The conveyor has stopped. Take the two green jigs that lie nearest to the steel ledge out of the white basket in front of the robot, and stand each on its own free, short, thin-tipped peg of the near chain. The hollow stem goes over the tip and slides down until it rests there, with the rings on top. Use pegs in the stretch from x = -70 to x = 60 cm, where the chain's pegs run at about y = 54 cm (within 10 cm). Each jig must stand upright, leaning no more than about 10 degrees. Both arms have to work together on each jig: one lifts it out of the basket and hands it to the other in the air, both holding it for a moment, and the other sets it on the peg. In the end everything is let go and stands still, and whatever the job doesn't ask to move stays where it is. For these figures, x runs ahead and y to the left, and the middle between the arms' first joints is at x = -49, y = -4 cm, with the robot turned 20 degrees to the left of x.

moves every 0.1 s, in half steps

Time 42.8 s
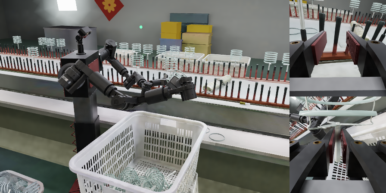C520 R540618618489543589576562480010e481614551 L565640741566517573575482437036e483633749

L565452307455564488500e528460499
L540438277455570490500e530456499
L502430257455576492500e530454501
L459424249459580494500e531454505
L415426253464580498500e528454503
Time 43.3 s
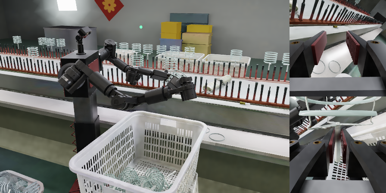C520 R540618618489543589576562480010e481614551 L567624681595530507523448418036e490622749

L376434269470578501500e524454504
L347448298476574502500e522454504
L333464336482568506500e521458506
L335478374489560507500e517464504
L352488410493548507500e513470505
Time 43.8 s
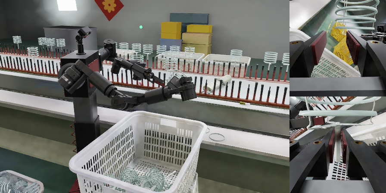C520 R540618618489543589576562480010e481614551 L528615637579530447478433429036e495612750

L386498443496534504500e508478503
L431500471498520502500e506486501
L473500489500508500500e502494502
L494500499
hold
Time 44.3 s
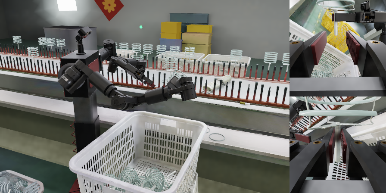C520 R540618618489543589576562480010e481614551 L515614631571531437470431433036e496609750

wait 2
L509506489e500500500
L530516463e497500494
L558530436e493498487
L577538422e490498483
L585538427e490498481
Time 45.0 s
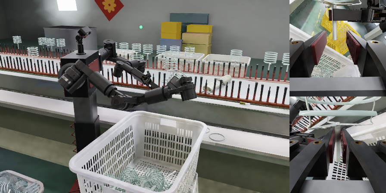C520 R540618618489543589576562480010e481614551 L528621618571531437470432433036e494609748

L577532442e490498485
L553522465e493498491
L523510486e498500496
L504502498
hold
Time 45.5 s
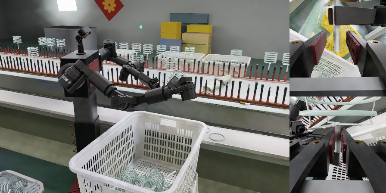C520 R540618618489543589576562480010e481614551 L537624612572531437470432433036e493609746

hold
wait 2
L500500500500500500464
L500500500500500500464
L500500500500500500475
L500500500500500500488
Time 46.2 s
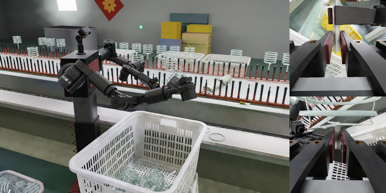C520 R540618618489543589576562480010e481614551 L537624612572531437471432433012e493609746

L500500500500500500488
L500500500500500500488
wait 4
R500500500500500500514
R500500500500500500513
R500500500500500500512
hold
hold
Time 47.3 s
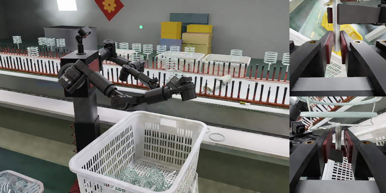C520 R540618618489543589576562480021e481613551 L537625612571531437471432433012e493609746

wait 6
R502494484e504484496
R505480447e506456481
R506468417e505432471
R503468427e503438474
R501482466e501468488
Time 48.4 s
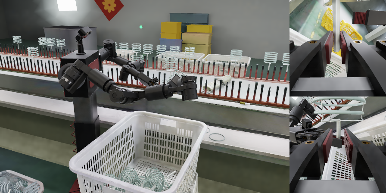C520 R541613605489543590576561480021e482604547 L537625612571531437471432433012e493609746

R501496492
hold
hold
hold
L526496516502494498490e500504504
L594484559505478489490e503512508
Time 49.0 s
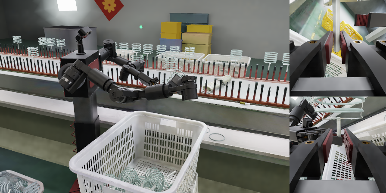C520 R541612604489543590576562480021e482603546 L541624614574530440471433431012e493609746

L678474629512454479490e504522516
L736476714523432474490e502532522
L648488650517454484490e502522516
L642498695521446486490e500528518
L669504805540420482490e499540526
